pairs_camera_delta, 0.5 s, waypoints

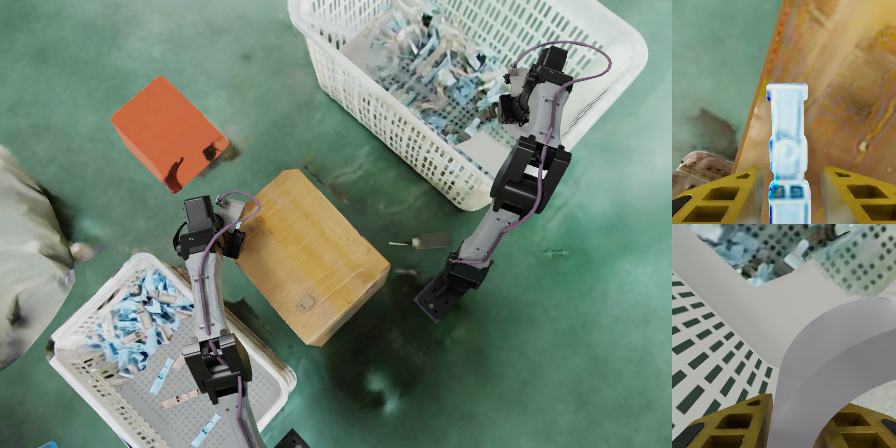R 431 -268 1236, -2 3 100, 100 -8 2, 18. L -260 34 1240, 10 -4 99, 96 27 -8, 30. Camera 1506, 0 -26 -97

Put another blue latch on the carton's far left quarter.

R: position x=+1 y=+32 z=+125 rotation rx=-3.3 ry=+0.0 rz=+0.0 grip=-18 | L: position x=-73 y=+117 z=-79 rotation rx=-0.5 ry=+0.2 rz=+2.5 grip=+12
